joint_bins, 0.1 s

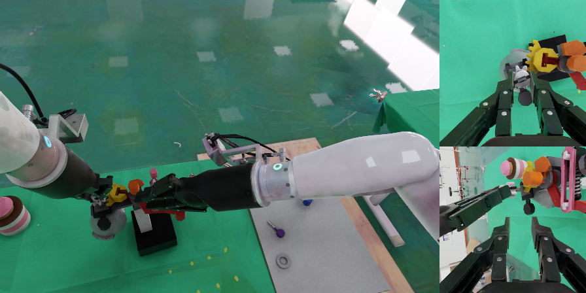R joints 78 -51 -51 69 109 57 -73, 500 2 290, 31 79 -52, -6 -53 -85, 28. L joints -124 77 109 -72 -85 -64 32, 548 107 262, 35 -2 -94, -7 -100 0, 20. Camera 220 -48 763, 63 -19 -75, -20 -98 7

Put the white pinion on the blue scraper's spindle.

128 128 128 128 128 128 128 73 129 128 128 128 129 129 127 46
